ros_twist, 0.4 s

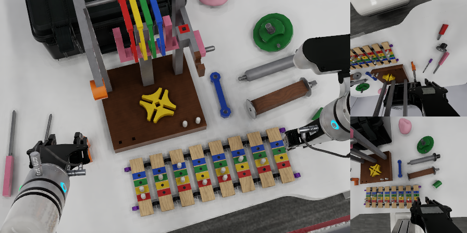R 271 -193 62, 10 13 -99, -6 -99 -14, 24. L 366 180 99, 63 -12 -76, 19 98 1, 35. Camera 110 69 822, 32 -9 -94, -27 -96 0

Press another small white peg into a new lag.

right_twist: {linear: {x: 0.007, y: 0.013, z: 0.001}, angular: {x: 0.05, y: 0.01, z: -0.18}}
right_gripper: {position: 0.025}
left_twist: {linear: {x: -0.009, y: -0.013, z: -0.049}, angular: {x: 0.00, y: 0.00, z: 0.00}}
left_gripper: {position: 0.036}
